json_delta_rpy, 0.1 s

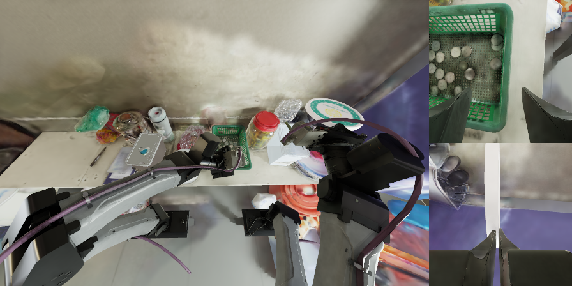R 237 -370 347, 94 -32 -11, 11 -2 99, 2. L 209 -46 123, 20 -76 -62, -97 -7 -23, 59. Camera 0 14 626, 55 -1 -84, -2 -100 1

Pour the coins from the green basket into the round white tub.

{"right": {"position": {"x": -1.3, "y": -1.9, "z": 0.0}, "rotation": {"roll": 0.0, "pitch": -0.1, "yaw": -0.5}, "grip": 0.00}, "left": {"position": {"x": -0.2, "y": -2.5, "z": -2.0}, "rotation": {"roll": -0.1, "pitch": -0.3, "yaw": -0.7}, "grip": 0.69}}
